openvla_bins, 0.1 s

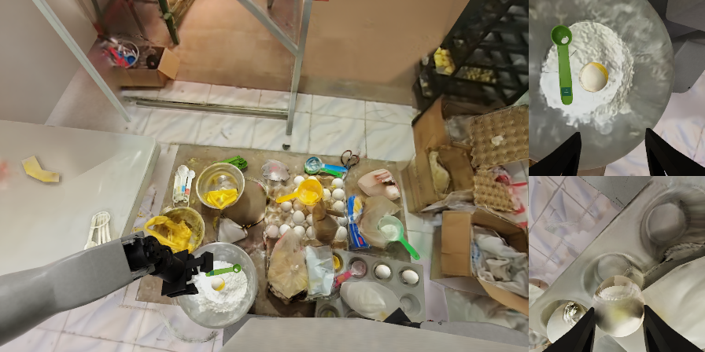R 358 439 744, 0 42 91, -56 -75 35, 37. L -193 293 719, 35 60 72, 13 73 -68, 51. Base. Head 0 64. Camera 952, 0 -43 -90

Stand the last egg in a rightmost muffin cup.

131 131 132 127 129 128 93 128 128 128 128 128 128 146 128 128 128 128 128
